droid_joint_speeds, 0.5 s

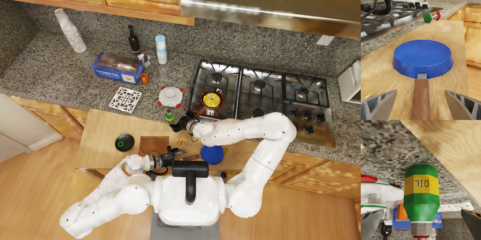R joints -147 61 132 -125 -63 10 25, 453 80 73, 58 59 -56, -71 70 -1, 84. L joints 142 -31 -103 -142 -32 8 -35, 230 8 36, 27 -90 -35, -96 -28 -1, 51. Camera -111 20 1102, 47 3 -88, 3 -100 -1

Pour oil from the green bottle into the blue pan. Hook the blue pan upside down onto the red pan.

[-0.15, 0.18, 0.06, 0.24, 0.04, -0.01, -0.03, 0.03, -0.27, 0.06, 0.38, 0.11, 0.08, -0.03, 0.11, 0.42]
